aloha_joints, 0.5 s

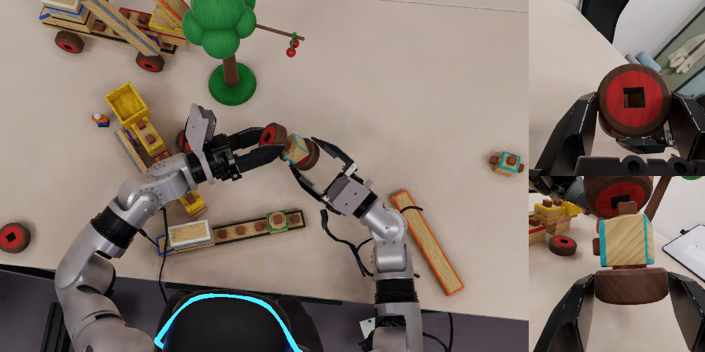R joints -23 -29 7 9 14 -15 43, 341 -76 101, 60 80 0, 74 -55 38, 51. L joints -45 41 -32 2 -88 23 -18, 347 -15 152, 46 -89 -1, -69 -37 62, 51. Camera 75 -31 917, 27 2 -96, 9 -100 0
[-0.793, 0.724, -0.558, 0.036, -1.538, 0.396, -0.316, 0.60, -0.394, -0.499, 0.128, 0.161, 0.239, -0.262, 0.758, 0.59]

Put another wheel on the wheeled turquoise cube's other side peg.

[-0.787, 0.700, -0.574, 0.055, -1.513, 0.372, -0.325, 0.13, -0.393, -0.499, 0.128, 0.161, 0.238, -0.260, 0.756, 0.13]
